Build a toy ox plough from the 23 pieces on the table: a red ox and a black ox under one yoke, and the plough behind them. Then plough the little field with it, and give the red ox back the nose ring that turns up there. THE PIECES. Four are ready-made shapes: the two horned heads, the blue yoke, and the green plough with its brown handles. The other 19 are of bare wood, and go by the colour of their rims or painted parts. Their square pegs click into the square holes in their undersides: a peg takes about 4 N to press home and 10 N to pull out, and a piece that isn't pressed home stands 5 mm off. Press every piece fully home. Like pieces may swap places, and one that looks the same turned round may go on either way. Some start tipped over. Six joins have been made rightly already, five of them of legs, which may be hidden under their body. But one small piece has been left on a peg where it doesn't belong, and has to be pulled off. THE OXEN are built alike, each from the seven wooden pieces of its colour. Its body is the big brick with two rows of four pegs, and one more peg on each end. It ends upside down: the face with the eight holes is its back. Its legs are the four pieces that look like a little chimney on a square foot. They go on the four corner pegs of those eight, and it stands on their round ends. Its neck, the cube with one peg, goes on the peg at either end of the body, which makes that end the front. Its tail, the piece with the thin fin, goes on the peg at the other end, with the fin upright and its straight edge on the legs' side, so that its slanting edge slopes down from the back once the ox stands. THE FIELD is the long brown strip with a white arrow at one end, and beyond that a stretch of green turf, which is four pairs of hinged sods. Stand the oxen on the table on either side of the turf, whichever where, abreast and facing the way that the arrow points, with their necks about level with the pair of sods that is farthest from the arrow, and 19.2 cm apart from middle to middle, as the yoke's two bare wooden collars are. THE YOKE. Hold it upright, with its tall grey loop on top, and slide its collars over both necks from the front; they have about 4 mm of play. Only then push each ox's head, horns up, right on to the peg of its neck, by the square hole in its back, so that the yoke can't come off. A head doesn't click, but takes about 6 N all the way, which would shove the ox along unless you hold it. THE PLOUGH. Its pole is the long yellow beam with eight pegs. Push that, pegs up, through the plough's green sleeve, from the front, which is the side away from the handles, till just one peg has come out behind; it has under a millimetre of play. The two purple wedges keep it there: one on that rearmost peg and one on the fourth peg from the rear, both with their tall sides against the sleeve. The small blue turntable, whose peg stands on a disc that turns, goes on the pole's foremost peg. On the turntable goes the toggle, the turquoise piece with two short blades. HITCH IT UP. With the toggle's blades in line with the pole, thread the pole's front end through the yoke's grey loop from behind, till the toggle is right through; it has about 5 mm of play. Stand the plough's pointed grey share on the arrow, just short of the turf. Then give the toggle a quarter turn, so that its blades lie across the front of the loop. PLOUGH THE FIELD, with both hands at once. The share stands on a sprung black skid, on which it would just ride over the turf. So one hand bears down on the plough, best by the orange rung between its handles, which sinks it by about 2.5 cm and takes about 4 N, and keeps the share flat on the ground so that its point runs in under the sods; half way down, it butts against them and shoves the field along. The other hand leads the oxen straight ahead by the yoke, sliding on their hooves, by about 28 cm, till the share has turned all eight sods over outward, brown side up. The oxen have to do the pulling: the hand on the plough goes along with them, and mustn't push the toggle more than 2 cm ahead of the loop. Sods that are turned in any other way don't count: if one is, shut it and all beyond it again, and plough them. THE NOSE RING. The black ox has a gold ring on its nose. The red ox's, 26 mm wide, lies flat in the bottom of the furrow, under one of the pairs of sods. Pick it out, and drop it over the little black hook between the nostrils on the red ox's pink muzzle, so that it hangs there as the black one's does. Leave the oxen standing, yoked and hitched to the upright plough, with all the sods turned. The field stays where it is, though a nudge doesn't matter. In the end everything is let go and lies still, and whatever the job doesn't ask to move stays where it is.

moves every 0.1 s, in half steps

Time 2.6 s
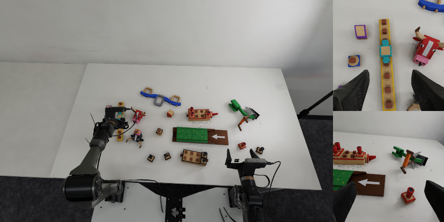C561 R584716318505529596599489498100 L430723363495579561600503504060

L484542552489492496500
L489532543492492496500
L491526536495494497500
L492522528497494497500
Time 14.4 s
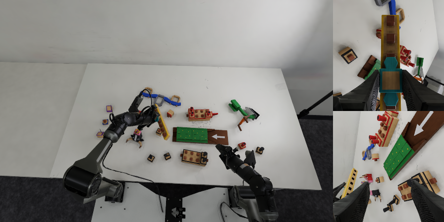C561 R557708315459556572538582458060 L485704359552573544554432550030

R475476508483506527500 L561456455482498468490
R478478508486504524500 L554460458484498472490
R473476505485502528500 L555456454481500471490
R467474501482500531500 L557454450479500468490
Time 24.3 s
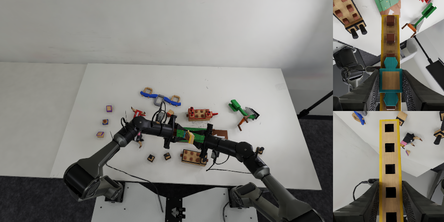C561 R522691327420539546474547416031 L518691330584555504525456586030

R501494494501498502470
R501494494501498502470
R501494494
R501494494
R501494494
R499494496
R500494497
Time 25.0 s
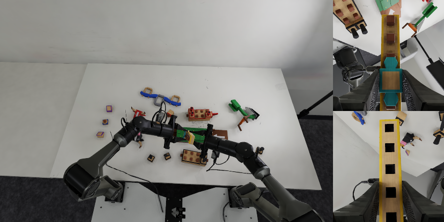C561 R522691326420539546474547416031 L518691329584555503525456586030

R499496498
R499496498
R496494495
R495494497
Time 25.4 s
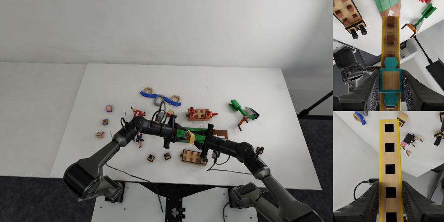C561 R522691327420539547474548416031 L517691330584555504525456586030

R495494497
R495494497
R495494497
R493494495
R510496487497504497490
R522498479495510494490
R529498479494514492490
R520498486495510494490 L497500505
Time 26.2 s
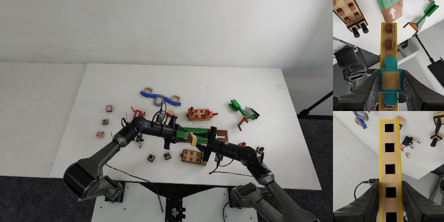C561 R526691323423542549472547416031 L518691328584555502526456586030

R515500487496508493490 L498500504
R514500488498508494490 L498500504
R514498488499508496490 L498500504
R514498491499508496490 L498500504
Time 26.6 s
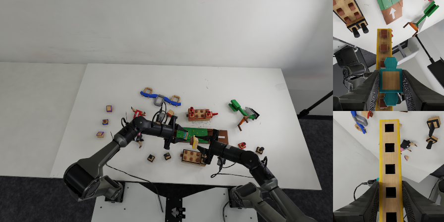C561 R528691320426545550472546416031 L518691328584555502526456586030

R512500493499508496490 L498500504
R513500494499508496490 L498500504
R513498494499508496490 L498500504
R509496498500506497490
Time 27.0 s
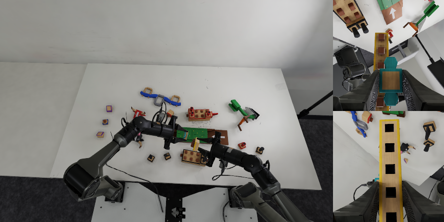C561 R530691318428548551471546416031 L518691328584555502526456586030

R504496502
R502496506
R501494507
R501494507
R499494506
R499494506
R501494507
R501494507
R501494507
R499494506
R499494506
R501494507
R501494507 L496522511512504511490
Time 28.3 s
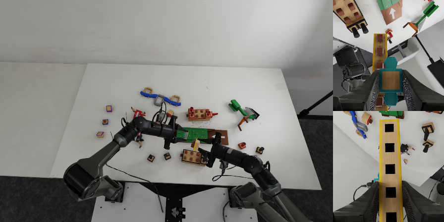C561 R530692318429548551471546416031 L518691329583555503526456586030

R501494507 L494544524524506522490
R501494507 L483558535530512530490
R501494507 L475560539534516532490
R501494507 L468556540532520533490
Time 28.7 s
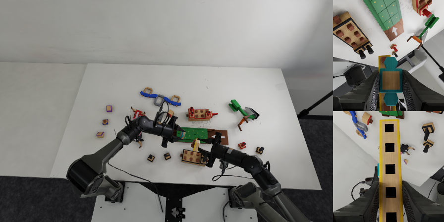C561 R530691318429548551470546416031 L515701333574567506538450578030

R499494506 L464556541532522533490
R501496504 L459554544531522534490
R500496503 L456554544530522533490
L452550545528524534490
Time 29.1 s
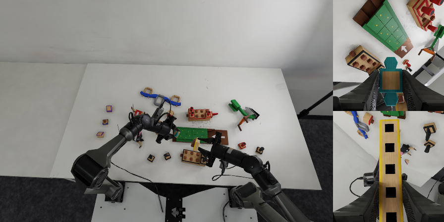C561 R530691318429548552470546417031 L508710340561578509556448564030

L450550547528524534490
R498496501 L447546546527526535490
L446546545524528535490
L445544546524528535490
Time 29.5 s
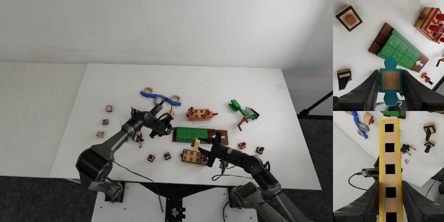C561 R530691318429548552470546417031 L500719347547587513574453549030

L442542543522528536490
L441540541519530536490
L439538543519530536490
L438536544518530537490
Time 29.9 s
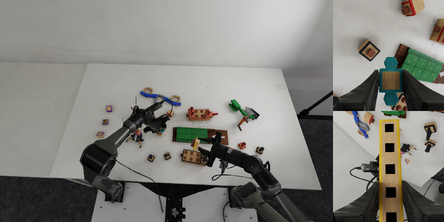C561 R530691318429547552470547417031 L490726353532594516588465532030

L435536544515532537490
L433532545515532537490
L432530543514532538490
L431528542512532537490
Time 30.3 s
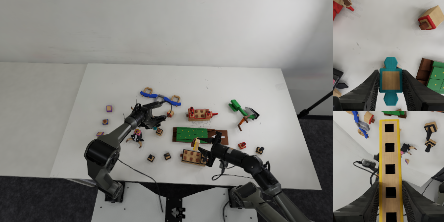C561 R530691318429547552470547417031 L480732360516597519597482515030

L434524539511530535490
L453514528506524526490
L464516525507518520490
L469518523504516517490
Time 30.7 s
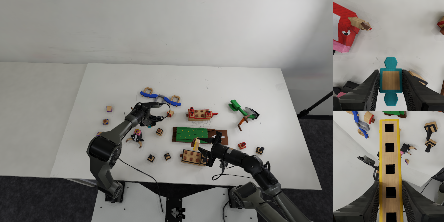C561 R530691318429547552470547417031 L473736364504598521600495502030

L471522521504514517490
L482514515503510510490
L489512512504506505490
L495514509504504502490
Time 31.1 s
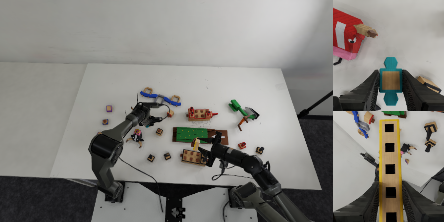C561 R530691318429547552470547417031 L470739365500597522600500498030

L495518507
L495520504
L494520502
L495520504500504503490
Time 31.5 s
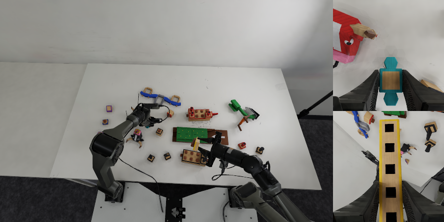C561 R530691318429547552470547417031 L470742366500597523600500497030

L495518504
L495512504
L496506501
L496502501
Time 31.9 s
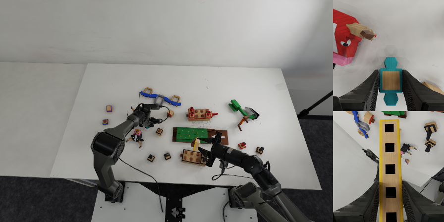C561 R530691318429547552470547417031 L470744366500597522600501497030

L496500501
L497500503
L497500503
L496500501
L496500501
L497500503
L497500503
L497500503
L497500503
L495500504
L497506503
L497512503
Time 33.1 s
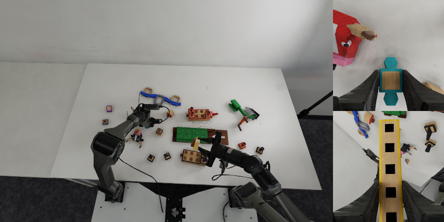C561 R530691318429547552470547417031 L470744366500597523600501496030

L498516501503502500490
L497518500
L497518500
L498512501500500500530
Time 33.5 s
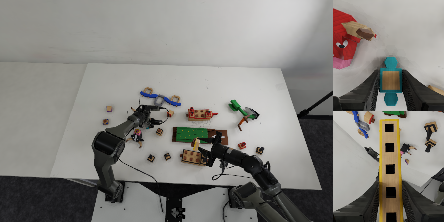C561 R530691318429547552470547417031 L469747366500597523600501495033

L498506501500500500530
L498502501500500500524
L500502500500500500505
hold
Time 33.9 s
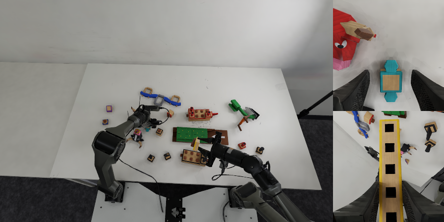C561 R530691318429547552470547417031 L469747366500597523600501495059

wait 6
R504496499503494503490 L499472493
R507492496504488505490 L500442484500498500500
R505494493504488505490 L511430473496490493500
R498498488501490504490 L524428467494484484500
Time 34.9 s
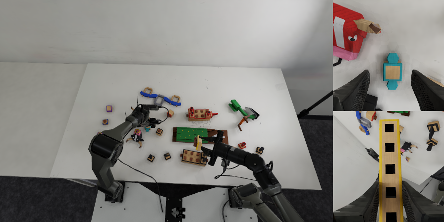C561 R531689319427545552471549417031 L468742364499597523600502496059

R497502490497494503490 L544442459491476474500
R496506493 L558450451488470466500
R496506493 L566452448484468462500
R496504493 L566454445482466460500
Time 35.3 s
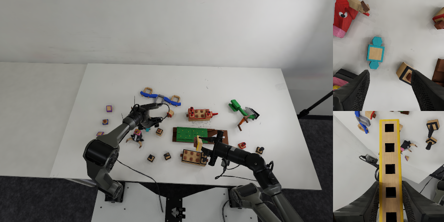C561 R531689319426544551472549417031 L476733358513597518598484513059

R498504491 L566452442480468460500
R498504491 L568450441480470460500
R496504493 L567448439477472460500
R498504494 L568444438477472460500
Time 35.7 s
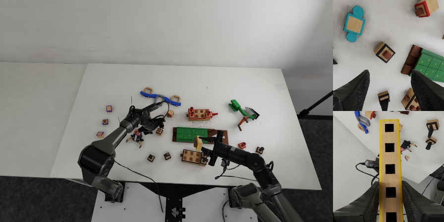C561 R531689319426544551472548417031 L486726350531594513589467532059

R496504493 L567440439475474461500
R498504491 L567438439475476461500
R498504491 L548454455481484471500
R496504493 L547452456481486471500
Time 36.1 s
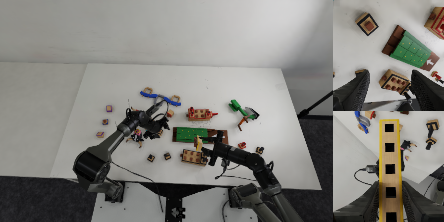C561 R531689319426544551472548417031 L494718343546589508576456547059

R498504494 L548444452479484468500
R496504493 L541452458483488473500
R496504493 L543444454480488470500
R496504493 L547438450478488467500
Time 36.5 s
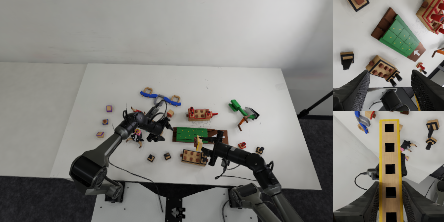C561 R531689319426544551472548417031 L499711339557582506565450558059

R498504494 L540446457480492473500
R498504494 L541440453479492471500
R498504491 L542434450476492468500
R498502491 L535440455480494473500
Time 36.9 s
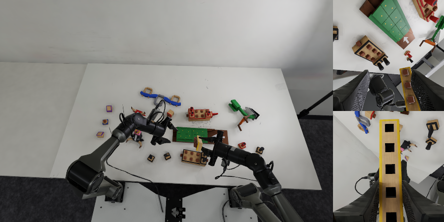C561 R531689319426544551472549417031 L505703333569573502553448567059

R496504493 L536434452479494471500
R496504493 L536428449476494468500
R496504493 L531436453479496471500
R496504493 L530430452477496469500
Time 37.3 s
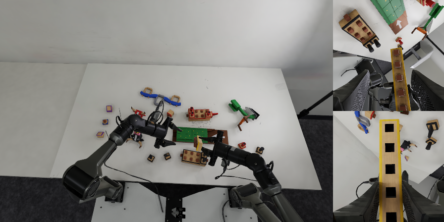C561 R531689319426544551472549417031 L509695328578562499542448575059

R498504494 L530426449476496468500
R498504494 L526432453479498471500
R496504493 L523434455480500473500
R498504491 L520440458480502475500
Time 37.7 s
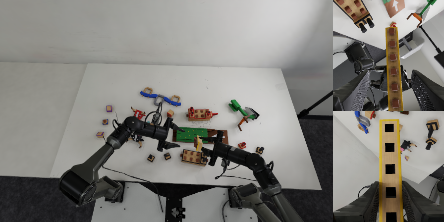C561 R531689319426544551472549417031 L513686323586551496532451581059

R498504491 L519444461481502477500
R496504493 L516450463485502479500
R496504493 L513462469489502483500
R496504493 L515470474493504488500
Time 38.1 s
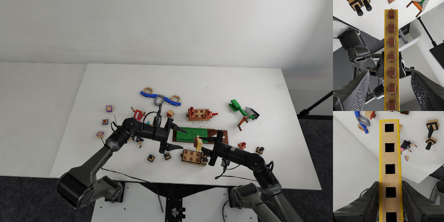C561 R531689319426544551472549417031 L515681320590543494528454585059

R498504494 L518478477494504489500
R498504494 L520480481495502491500
R496504493 L523482484495502491500
R498504491 L523484486494500492500
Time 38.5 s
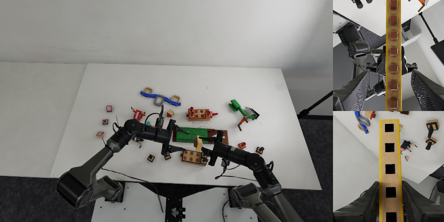C561 R531689319426544551472549417031 L518680317591541492528455585059

R498504491 L523486486494500492500
R496504493 L518488490495500494500
R496504493 L512490493495502494500
R496504493 L508490494496502495500
